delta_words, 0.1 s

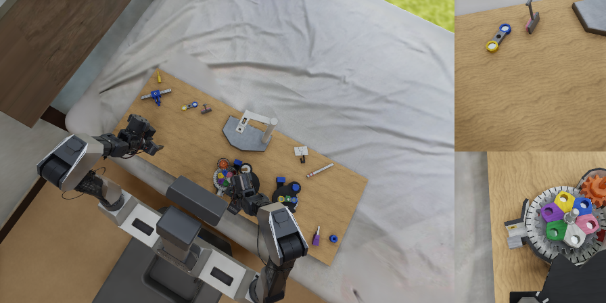R 37 1093 61, -20 97 13, 57 1 82, 18. L -286 1032 285, 30 91 30, 73 -1 -69, 71. Camera 1229, 0 97 23, 100 0 0

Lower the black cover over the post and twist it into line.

R left 9 tipaway 1 ccw 2 close 18 L right 0 tipaway 0
